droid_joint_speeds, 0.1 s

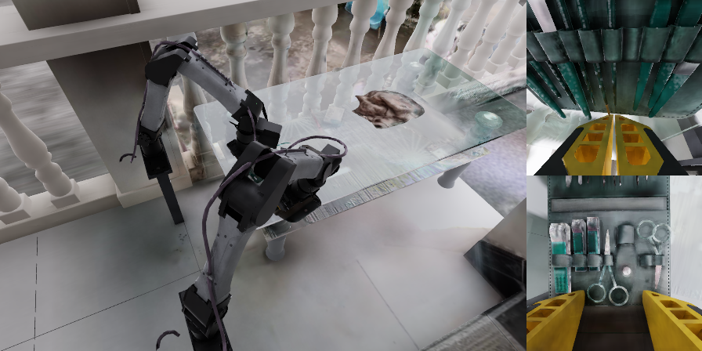R joints 26 123 87 -48 -25 -76, 345 -58 16, -11 43 -90, 97 25 0, 61. L joints -36 114 74 -60 -16 38, 281 163 13, 3 32 -95, -97 -24 -11, 0. Camera 39 -555 791, 26 59 -76, 92 -40 0

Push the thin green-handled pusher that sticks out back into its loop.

[0.00, -0.01, -0.02, 0.00, 0.00, -0.01, 0.36, 0.14, -0.10, -0.07, 0.00, 0.02, 0.15, 1.00]
